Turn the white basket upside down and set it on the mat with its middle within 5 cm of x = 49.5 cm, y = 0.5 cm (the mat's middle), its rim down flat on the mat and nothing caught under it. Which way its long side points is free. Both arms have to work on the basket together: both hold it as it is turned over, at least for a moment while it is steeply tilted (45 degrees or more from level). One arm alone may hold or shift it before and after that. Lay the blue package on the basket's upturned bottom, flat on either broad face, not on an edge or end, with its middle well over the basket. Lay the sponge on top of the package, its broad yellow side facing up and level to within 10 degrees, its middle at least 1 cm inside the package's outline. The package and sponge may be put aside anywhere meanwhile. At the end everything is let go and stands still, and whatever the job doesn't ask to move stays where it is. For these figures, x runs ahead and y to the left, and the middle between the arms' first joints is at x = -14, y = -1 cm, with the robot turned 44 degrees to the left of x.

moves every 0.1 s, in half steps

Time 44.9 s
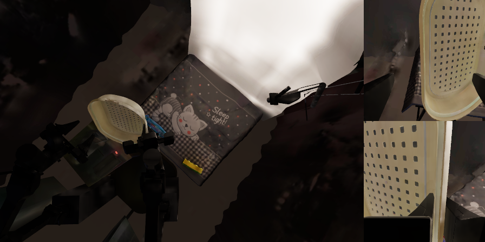C583 R461703273472540587596519522003 L410695268563539567577479440087

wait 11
L505502510500500500495
L508512521499500501495
L510510525500500500490
L511514526500500500490
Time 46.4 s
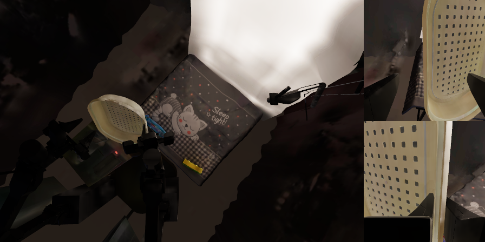C583 R461703273472540587596519522003 L412697272563539567577479440070

L511512526500500500490
L510510525500500500490
L510508519500500500490
L509508516501500499490
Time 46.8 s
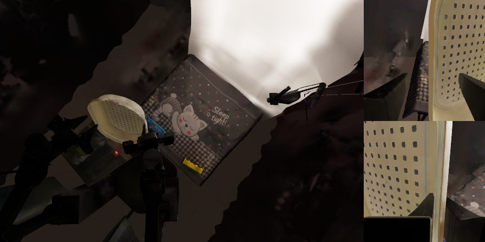C583 R461703273472540587596519522003 L414699276563539567577479440052

L512508513500500500490
L512508513500500500490
L511506512500500500491
L509508511500500500490
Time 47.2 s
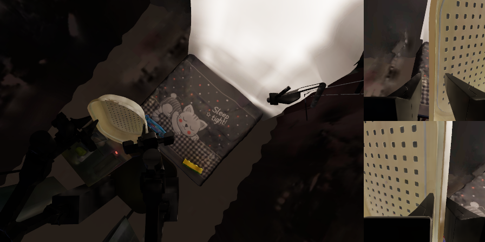C583 R461703273472540587596519522003 L416700279563539567577479440029

L509508511500500500505
L508506509
L507502507
L505502507
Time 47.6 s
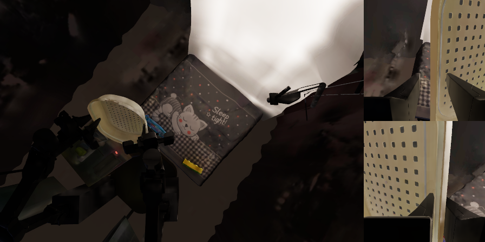C583 R461703273472540587596519522003 L417701280563539567577479439029

L505504507
L506504508
L509502505
L506504505
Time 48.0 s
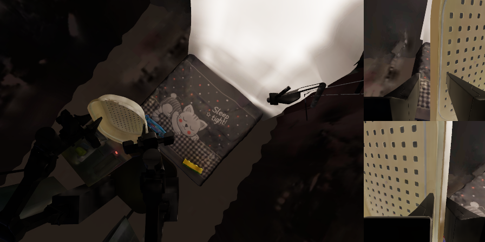C583 R461703273472540587596519522003 L419702282563539567577479439029

L506504505
L507504507
L507506507
L507504507
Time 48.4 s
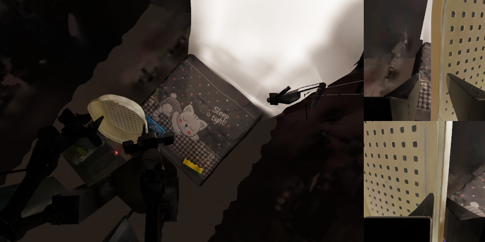C583 R461703273472540587596519522003 L419703283563539567577479439029

L505502507
L503502503500500500495
L501502501500498500495
L501498501500500500490
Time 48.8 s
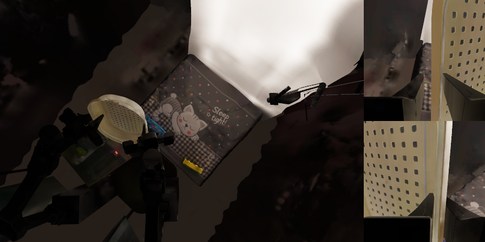C583 R461703273472540587596519522003 L420703283563539567577479440020

L499502501500500500490
L499502501500500500495
L501502499500500500495
L501496499500500500494
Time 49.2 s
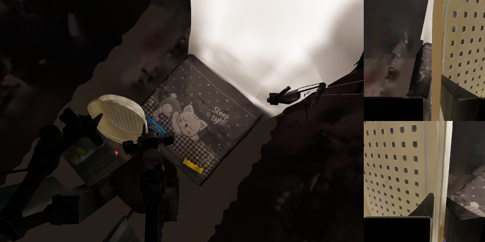C583 R461703273472540587596519522003 L420703284563539567577478440004

L500500500500500500496
hold
hold
L500500500500500500505
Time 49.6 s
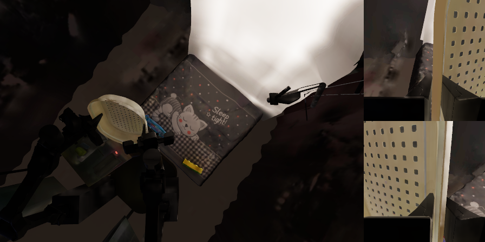C583 R461703273472540587596519522003 L420703284563539567577478440004

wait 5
R499498501517500496498 L500498500515500498500
R500496500532500494498 L500496500532500494500
R500498500538500491498 L500498503539500492500
R500496500538500491498 L501496501538500491500
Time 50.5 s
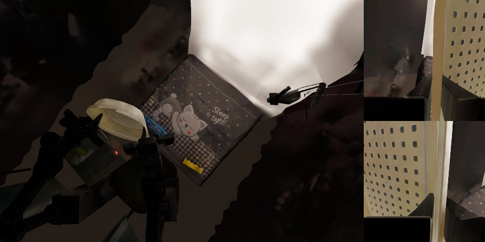C583 R461703273474523594596510525003 L420703284565522573576487436004

R499494499541500491498 L500496500538500491500
R499496499541500491498 L501496499539500492500
R500496497539500492498 L499494499539498492500
R500498497539500492498 L499496499538498491500
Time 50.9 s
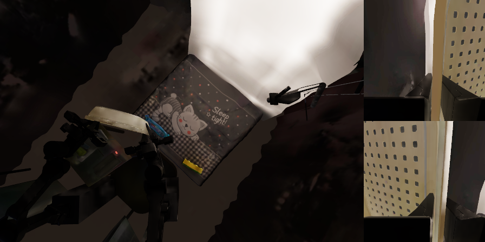C583 R461702273474498597597497526003 L420701283565497576576500435004

R500498497522500496498 L501498499524500494540
R499498499507500498498 L500500500507500498540
R500496500 L500498500500500500535
L503498500500500500514
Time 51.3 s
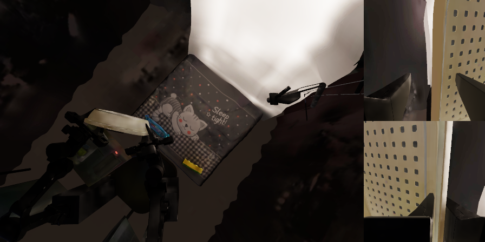C583 R461702273474492596596494526003 L420701283565491575576504435049

hold
hold
hold
R502498504 L494500495500500500521
R506498508 L488500487500500500521
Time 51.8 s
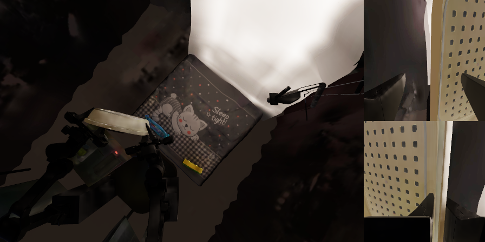C583 R461702273474492596596494526003 L420701283565491576576504435067

R509500511 L485504484500500500509
R509498508 L486502485
R509498508 L489504488
R505498507 L492502488
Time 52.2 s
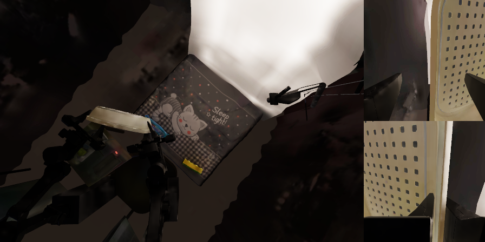C583 R463702275474492596596493525003 L417702280565491576576504435070

R505500507 L491504489
R506498505 L491502492
R505500507 L491500492
R503498505 L494502492
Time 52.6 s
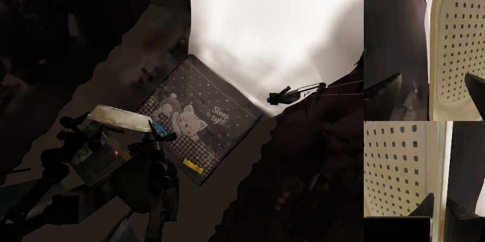C583 R464702276474492596597493525003 L416702278565491576576504435070

R504500504 L494504492
R504500504 L494502492
R504500504 L493502493
R503502505 L495502493
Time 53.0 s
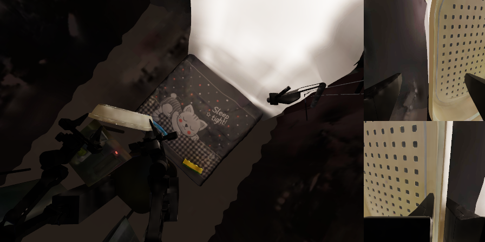C583 R465702277474492596596494525003 L414702277565491576576504435070

R503500505 L493500493
R502500504 L493502493
R503498503 L494502492
R504500504 L493502493
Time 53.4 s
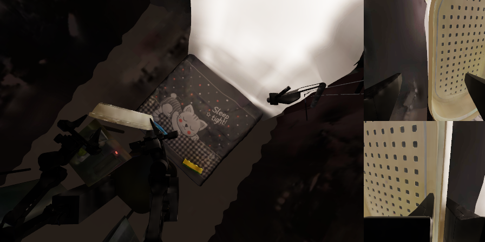C583 R465701278474492596596494526003 L413702275565491576576504435070

R506500505 L494502495
L497502495
hold
hold
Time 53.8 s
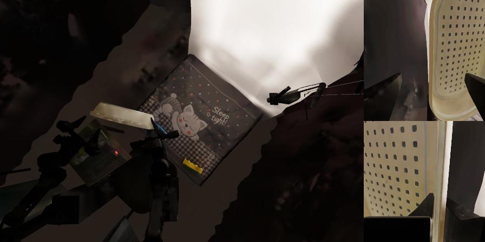C583 R466701279474492596597494525003 L412702275565491576576504435070

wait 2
R500502503501500499498
R506502508503504494498
R512500513505506486498
R520500520506508478498
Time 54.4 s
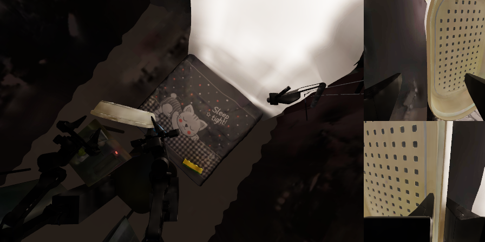C583 R467702281475492597596487524003 L412702275565491576576504435070

R530500527508512473498
R536504532510514468498
R539504535512516462498
R543506539512518457498
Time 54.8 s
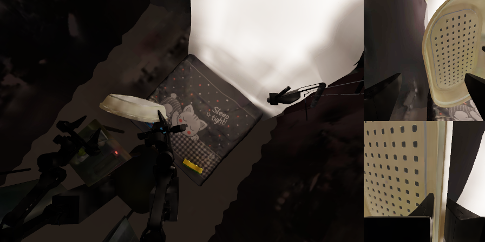C583 R474703287481490598592464514003 L412702275565491576576504435070

R549510541512520454498
R555512544511520451498
R561514543510522450498
R560518540510522447498
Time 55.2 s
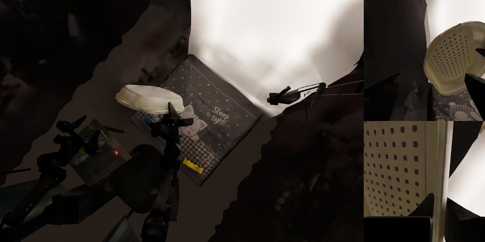C583 R485707296490488599575434499003 L412702275565491576576504435070

R562522539508524446498
R563522538507524447498
R566524535506524449498
R563526529504522450498
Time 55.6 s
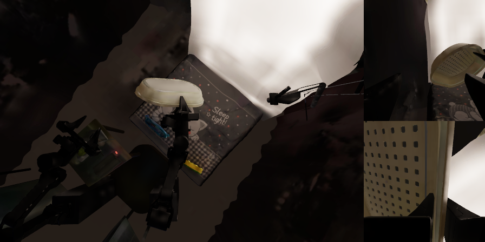C583 R498713304499485599546412487003 L412702275565491576576504435070

R561526525503522452498
R559528524502522456498
R555526520502520459498
R548522516501518463498
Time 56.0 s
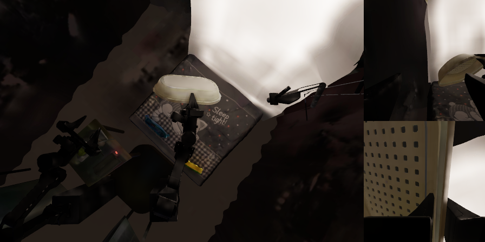C583 R510719308507483598515403482003 L412702275565491576576504435070

R542522510500516467498
R533518508499512475498
R524514506499508483498
R514506502499506489498
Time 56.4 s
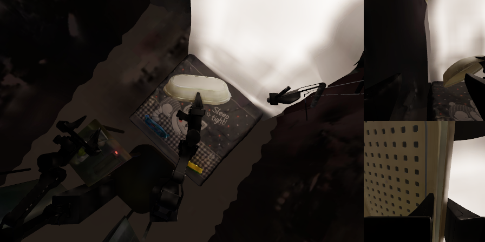C583 R516723310511482598498402483003 L412702275565491576576504435070

R506500500501502496498
hold
hold
hold
